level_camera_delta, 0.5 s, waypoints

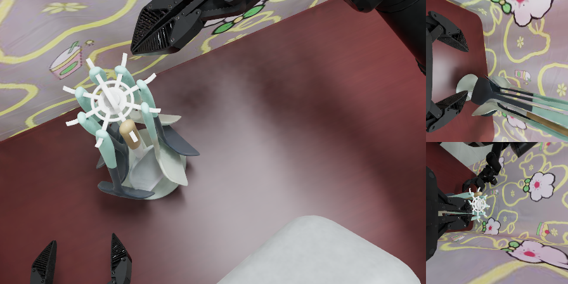R -86 590 243, -77 40 -49, -54 0 84, 0. L -207 865 37, -7 40 91, 99 -9 12, 92. Camera 1017, 0 98 21, 100 0 0

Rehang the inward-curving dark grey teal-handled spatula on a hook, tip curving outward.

R500500500 L557351529549538508500
